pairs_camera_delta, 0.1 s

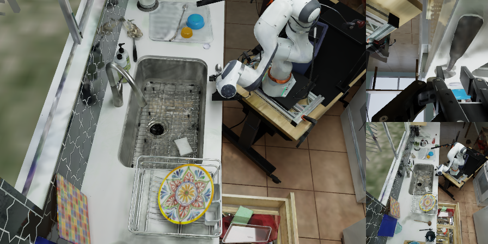R 206 -259 1832, -1 -33 94, -100 1 -1, 30. Camera 1464, 1 -52 -86

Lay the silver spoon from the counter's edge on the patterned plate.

position x=+0 y=+4 z=+12 rotation rx=-0.7 ry=-0.3 rz=+0.0 grip=+1
